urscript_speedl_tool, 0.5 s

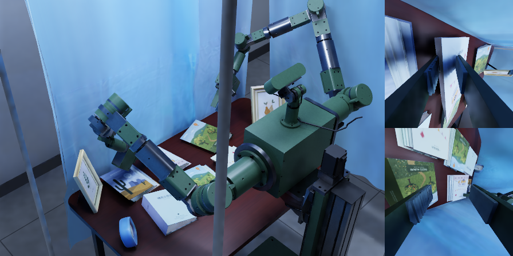R 102 1316 1764, -42 64 -65, -34 -77 -54, 60. L -197 1430 1582, 42 74 52, 46 -67 59, 24. Camera 1496, 0 63 78, 100 0 0

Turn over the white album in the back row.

speedl(in_tool([-0.009, 0.011, 0.014, -0.03, -0.05, 0.03]), a=5) # right
rq_move(78) # right
speedl(in_tool([0.007, 0.079, -0.088, 0.97, -0.04, 0.04]), a=5) # left
rq_move(255) # left
